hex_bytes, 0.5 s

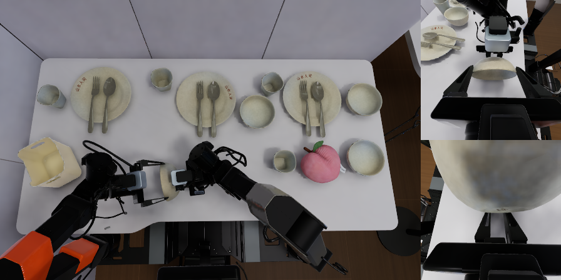R -80 838 58, -71 69 -11, -15 0 99, 22. L -117 748 53, 87 47 14, 16 1 -99, 94. Camera 850, 2 97 23, 100 -2 0

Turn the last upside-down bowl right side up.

7CE7FA7C5800800800C528DB80A7F77E57F27F3000
